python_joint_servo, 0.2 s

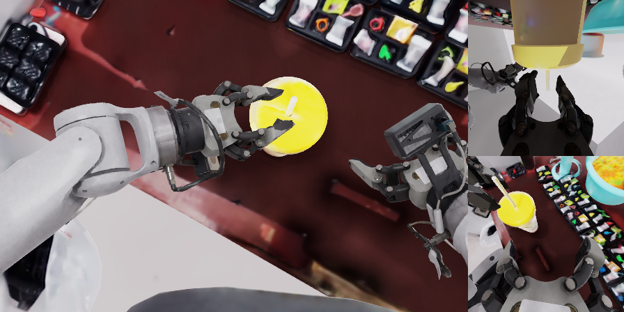R joints -93 -38 81 -129 -42 -4 42, 396 -162 218, 63 54 -56, 64 -77 -1, 120. L joints 67 -55 -49 -104 -126 26 13, 408 -15 230, 38 -90 -23, 92 39 -1, 34. Camera 201 18 1062, 16 2 -99, 13 -99 0
right.servo_j([-1.624, -0.658, 1.416, -2.254, -0.736, -0.072, 0.737])
right.gripper.move(0.120)
left.servo_j([1.165, -0.966, -0.858, -1.821, -2.196, 0.447, 0.229])
left.gripper.move(0.034)

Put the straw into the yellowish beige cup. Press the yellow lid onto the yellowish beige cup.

right.gripper.move(0.121)
left.servo_j([1.240, -0.838, -0.916, -1.897, -2.234, 0.469, 0.185])
left.gripper.move(0.035)
